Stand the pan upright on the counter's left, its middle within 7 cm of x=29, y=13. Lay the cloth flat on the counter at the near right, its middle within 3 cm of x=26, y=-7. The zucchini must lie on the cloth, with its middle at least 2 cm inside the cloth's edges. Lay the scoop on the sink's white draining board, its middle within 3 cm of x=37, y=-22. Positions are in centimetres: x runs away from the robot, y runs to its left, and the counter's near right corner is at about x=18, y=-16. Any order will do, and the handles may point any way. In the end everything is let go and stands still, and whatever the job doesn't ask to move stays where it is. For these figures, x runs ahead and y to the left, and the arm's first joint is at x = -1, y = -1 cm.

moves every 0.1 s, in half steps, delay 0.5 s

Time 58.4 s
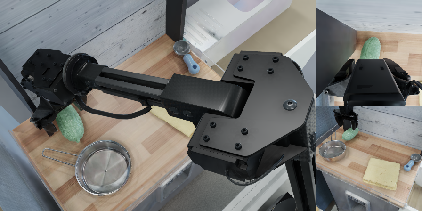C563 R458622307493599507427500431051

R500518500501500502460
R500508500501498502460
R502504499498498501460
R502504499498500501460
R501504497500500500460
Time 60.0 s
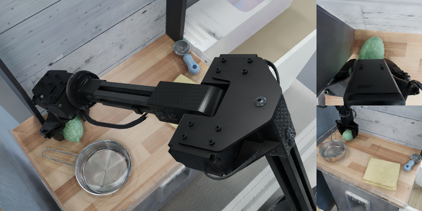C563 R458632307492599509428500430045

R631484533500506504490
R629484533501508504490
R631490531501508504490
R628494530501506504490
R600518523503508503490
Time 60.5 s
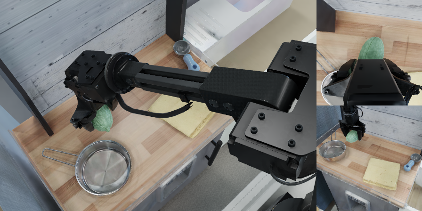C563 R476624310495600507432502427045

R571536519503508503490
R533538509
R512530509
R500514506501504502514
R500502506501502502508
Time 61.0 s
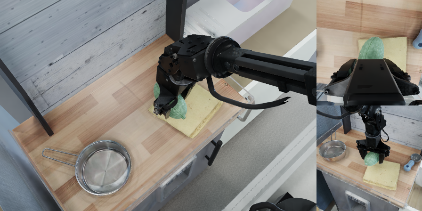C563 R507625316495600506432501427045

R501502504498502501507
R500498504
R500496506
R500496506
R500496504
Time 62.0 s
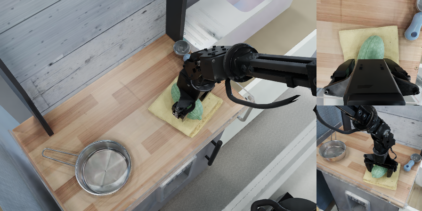C563 R513632318494600508430501428051

R495412517
R499390513505500502500
R493420556510500503484
R486458597510502505484
R486488618505502502475
R487504620503500501483
R489526602503500503490
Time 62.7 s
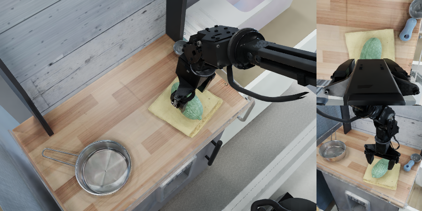C563 R512621318493600504430498428051

R489544581
R494552541
R497552514503500501500
R498530501
R500514496
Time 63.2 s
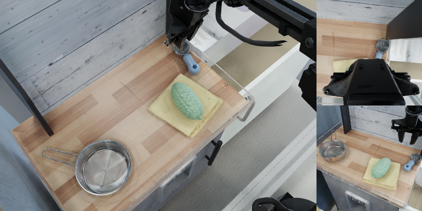C563 R509612343490599512430501429020

R499504498
hold
hold
hold
hold
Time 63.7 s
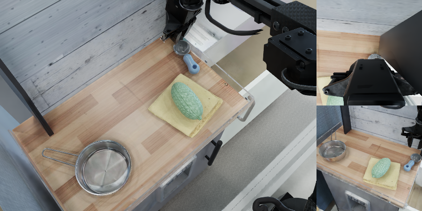C563 R507621351488598513430501429019

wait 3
R500518494500502500500
R498536488
R495550487
R495554491
R497544497
R497532499
R496516501498502501481
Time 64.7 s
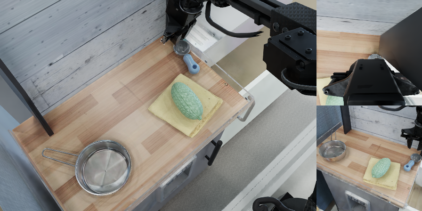C563 R508623350488598514429502430019

R498504501500500500481
R498500501500500500490
R498502501500500500490
R498502501500500500490
hold
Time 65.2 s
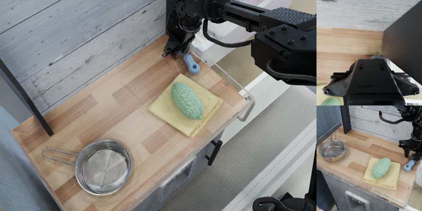C563 R508633350488598514428501431015

R503474501
R507450502
R517422494500506500490
R524396491504514500490
R547390478506524500490
R572400469504530499490
R587440504501536497490
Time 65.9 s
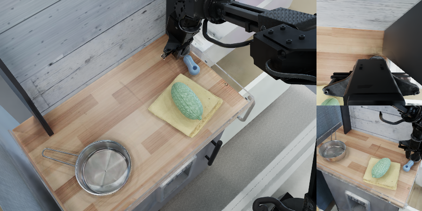C563 R508632349489599512428500431010

R589480546501538497490
R565502585500538496490
R539510607499538496490
R500540600499530498490
R482568583499526496490
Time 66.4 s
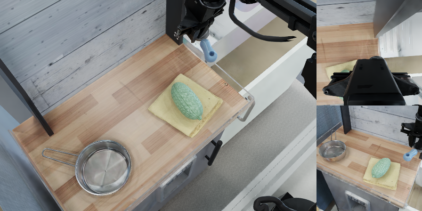C563 R516611345489598515417499444010

R478576551497516497490
R480570533499508498490
R487550516
R493534505
R499514503501500497514
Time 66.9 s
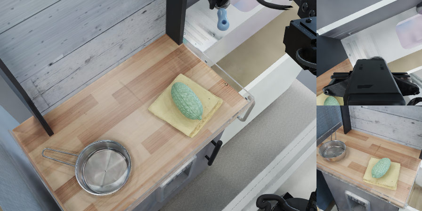C563 R525614366494598518404499474010

R500504500501500497509
R500502500499500498507
hold
hold
hold
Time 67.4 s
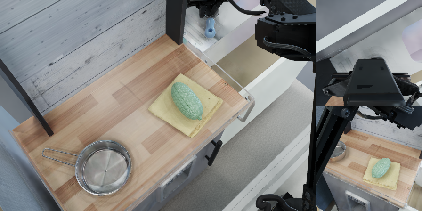C563 R523627372496598518402499481011

hold
hold
hold
R498470501
R500442504
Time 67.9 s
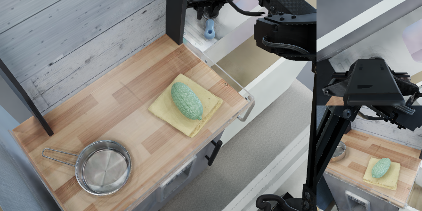C563 R523628372496598517402499481020

R513408495497500499508
R529386481495500498508
R551406443490500497517
R567438409488500496513
R564474402483502495508
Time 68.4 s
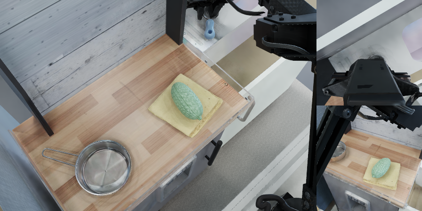C563 R523626372497599515402500481020

R544492416486502497500
R511518453491500499500
R493538486496500500500
R494530500
R500514500
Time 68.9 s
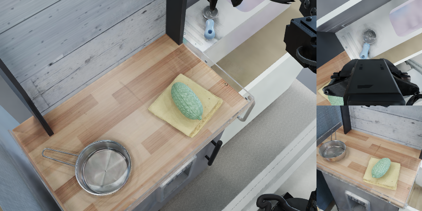C563 R530608359499600506402501479039

hold
hold
hold
hold
hold
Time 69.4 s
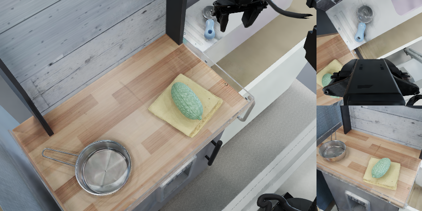C563 R533612351501600500402501480040

hold
hold
hold
hold
hold
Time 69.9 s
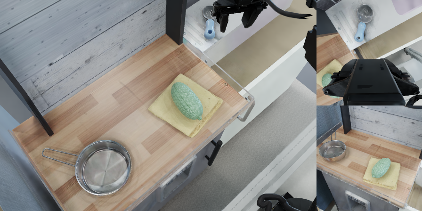C563 R533612351501600500402501480040

hold
hold
hold
hold
hold
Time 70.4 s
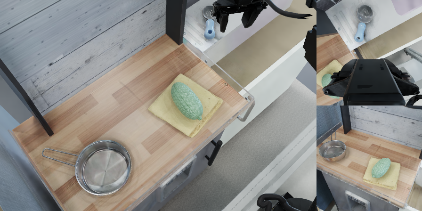C563 R533612351501600500402501480040

done
